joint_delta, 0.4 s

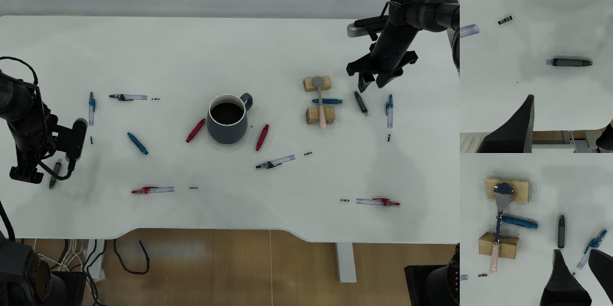R joints 1 141 -95 0 50 -11, 448 -290 85, -2 1 -100, 23 -97 -1, 36. L joints 10 117 -42 54 21 50, 275 407 82, 3 29 -96, -100 7 -1, 93. Camera -62 24 826, 42 0 -91, -1 -100 0

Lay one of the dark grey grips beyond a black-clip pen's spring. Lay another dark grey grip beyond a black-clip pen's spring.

R497523485499487489499 L506524490518487514499
